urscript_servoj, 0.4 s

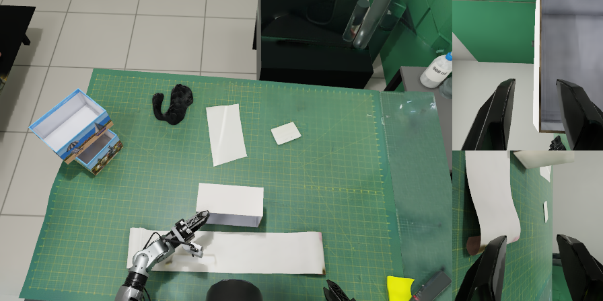R joints 47 -71 -15 1 -42 -45 -39, 155 -266 110, 79 53 -32, 37 0 93, 40. L joints -22 52 -13 4 43 -38 8, 326 104 141, 68 -74 0, 0 0 -100, 35. Camera 52 38 1151, 44 2 -90, 8 -100 2
servoj([0.8251, -1.2307, -0.2591, 0.0117, -0.7350, -0.7917, -0.6784]) # right
rq_move(130) # right
servoj([-0.3834, 0.9152, -0.2278, 0.0769, 0.7588, -0.6642, 0.1347]) # left
rq_move(147) # left

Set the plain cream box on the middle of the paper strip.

rq_move(126) # right
servoj([-0.4190, 0.8807, -0.2527, 0.0890, 0.7733, -0.6346, 0.1095]) # left
rq_move(149) # left
